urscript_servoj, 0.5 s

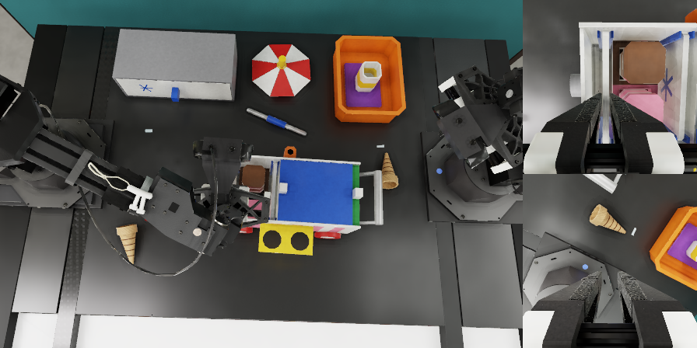R joints 1 -42 35 -1 89 -29, 0 -296 232, 0 17 -98, 86 50 9, 17. L joints -24 17 3 26 81 -118, -80 69 123, 46 -3 -89, -5 -100 1, 6. Camera -219 13 791, 26 0 -97, 3 -100 1
servoj([0.0194, -0.7358, 0.6047, -0.0098, 1.5483, -0.5086]) # right
rq_move(181) # right
servoj([-0.4173, 0.2981, 0.0576, 0.4524, 1.4145, -2.0610]) # left
rq_move(231) # left

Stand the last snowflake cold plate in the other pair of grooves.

servoj([-0.4176, 0.3021, 0.0574, 0.4547, 1.4164, -2.0620]) # left
rq_move(166) # left
